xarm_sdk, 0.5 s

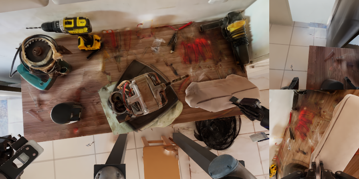R 390 -249 167, 52 43 -73, -55 -48 -68, 9. L 240 530 311, 5 42 -90, 98 14 12, 87. Camera 389 170 745, 10 -1 -99, -3 -100 0
right.set_servo_cartesian([389.8, -249.3, 166.8, -137.1, -0.9, -49.5])
right.set_gripper_position(90)
left.set_servo_cartesian([239.9, 529.9, 310.9, 172.5, -24.2, 101.1])
left.set_gripper_position(844)

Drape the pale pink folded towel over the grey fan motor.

right.set_servo_cartesian([340.9, -261.7, 111.6, -168.8, -14.0, -52.4])
right.set_gripper_position(0)
left.set_servo_cartesian([239.9, 529.8, 310.9, 172.5, -24.2, 101.1])
left.set_gripper_position(849)
